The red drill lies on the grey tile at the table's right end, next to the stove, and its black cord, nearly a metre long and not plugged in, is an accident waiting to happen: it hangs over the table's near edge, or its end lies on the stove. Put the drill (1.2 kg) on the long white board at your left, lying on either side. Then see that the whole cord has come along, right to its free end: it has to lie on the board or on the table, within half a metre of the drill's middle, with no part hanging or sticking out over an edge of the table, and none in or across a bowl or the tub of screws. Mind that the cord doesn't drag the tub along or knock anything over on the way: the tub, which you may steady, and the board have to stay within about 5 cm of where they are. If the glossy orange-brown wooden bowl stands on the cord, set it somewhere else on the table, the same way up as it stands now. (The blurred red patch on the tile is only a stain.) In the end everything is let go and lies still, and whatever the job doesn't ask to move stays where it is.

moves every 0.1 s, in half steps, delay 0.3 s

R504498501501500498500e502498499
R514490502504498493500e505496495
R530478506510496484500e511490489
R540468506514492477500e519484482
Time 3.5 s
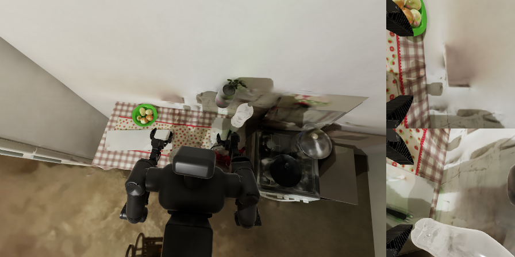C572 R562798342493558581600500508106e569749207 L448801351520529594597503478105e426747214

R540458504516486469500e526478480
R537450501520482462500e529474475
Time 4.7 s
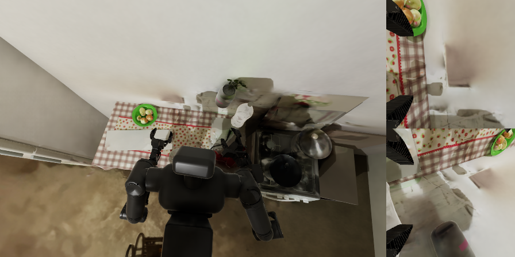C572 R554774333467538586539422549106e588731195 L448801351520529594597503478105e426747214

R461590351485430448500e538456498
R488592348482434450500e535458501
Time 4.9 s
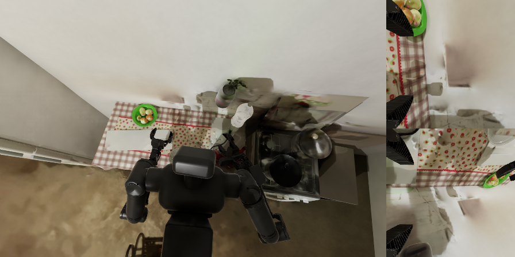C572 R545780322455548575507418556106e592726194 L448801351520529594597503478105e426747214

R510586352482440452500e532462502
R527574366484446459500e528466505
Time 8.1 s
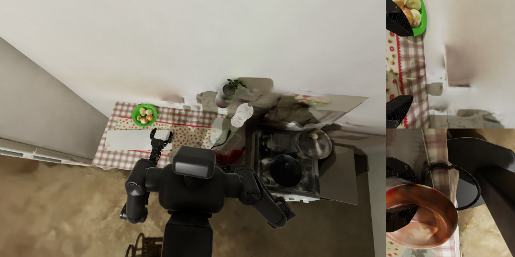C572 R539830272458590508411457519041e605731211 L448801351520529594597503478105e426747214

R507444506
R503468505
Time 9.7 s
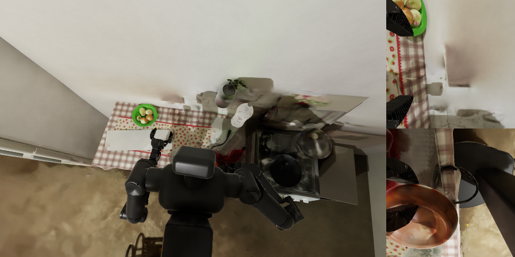C572 R541816275459591508411458519040e610725211 L448801351520529594597503478105e426747214

R520486619502526501490
R518490621502526501490
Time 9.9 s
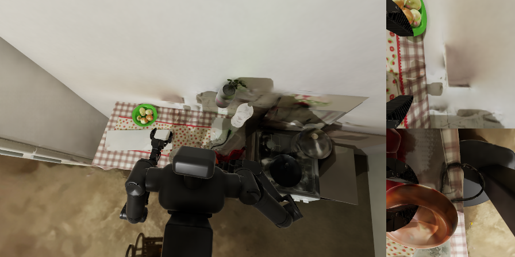C572 R543814281459591511413458525040e610727214 L448801351520529594597503478105e426747214

R515494618502528501490
R512496619502528499490
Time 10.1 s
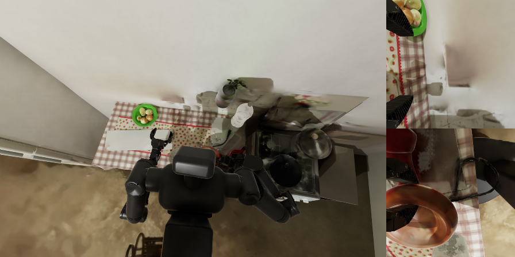C572 R545813293461591514415458533040e610731218 L448801351520529594597503478105e426747214

R506502617502528501490
R502506618502528501490
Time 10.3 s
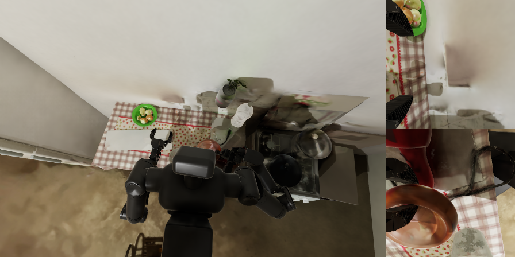C572 R547812304462591518419458541040e608735224 L448801351520529594597503478105e426747214

R502510618502528501490
R500510618502528501490
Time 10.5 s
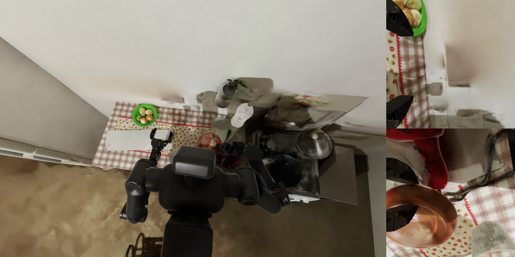C572 R548812316465591522423458549040e605740230 L448801351520529594597503478105e426747214

R501516612500528500490
R501522606500526500490
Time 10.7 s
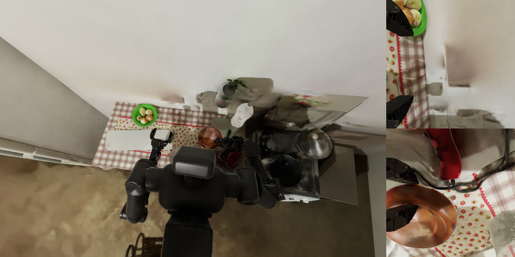C572 R548814327467591525429458556040e601745236 L448801351520529594597503478105e426747214

R502538579500516500490
R502550554502510501490
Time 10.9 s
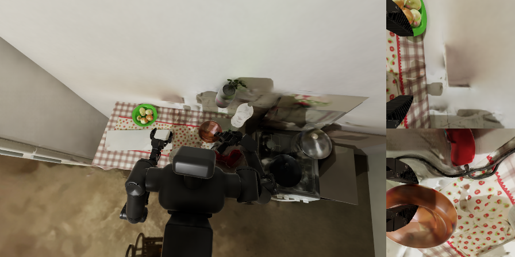C572 R548815339470591529435458563040e596750243 L448801351520529594597503478105e426747214

R504558530
R504560516
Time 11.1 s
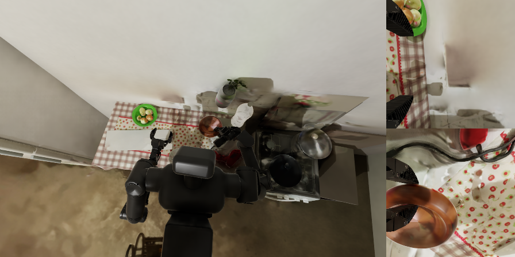C572 R548818348472591531440458568040e592752249 L448801351520529594597503478105e426747214

R504548507
R503536503
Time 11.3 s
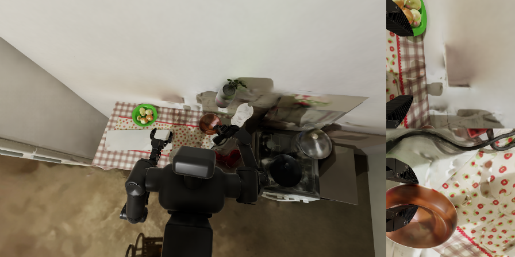C572 R549825354472590533443457570040e589753253 L448801351520529594597503478105e426747214

R502518501499500498524
R506512493497500497524
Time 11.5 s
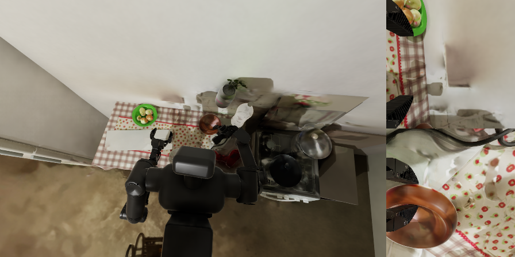C572 R549829354472590533443457570040e589754255 L448801351520529594597503478105e426747214

R504508493497500497521
R503504497499500498509
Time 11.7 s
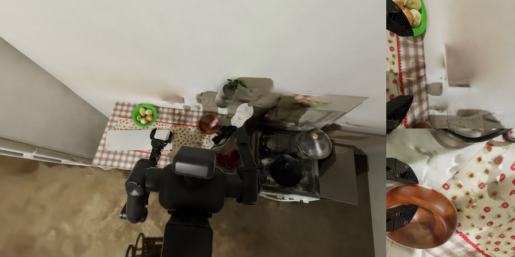C572 R548831355472590534443456569041e588754256 L448801351520529594597503478105e426747214

R503504497
R504504499
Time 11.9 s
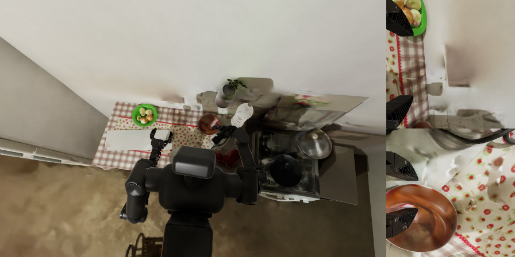C572 R549832355473590533442457570057e588754256 L448801351520529594597503478105e426747214

R502502499
hold
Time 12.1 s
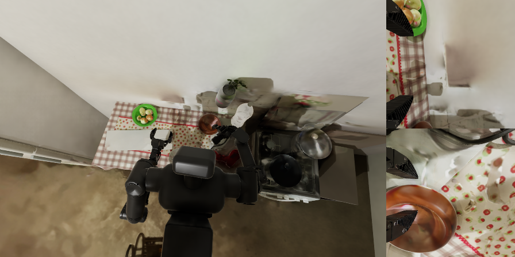C572 R549832355473591533442458570062e588754256 L448801351520529594597503478105e426747214

hold
hold
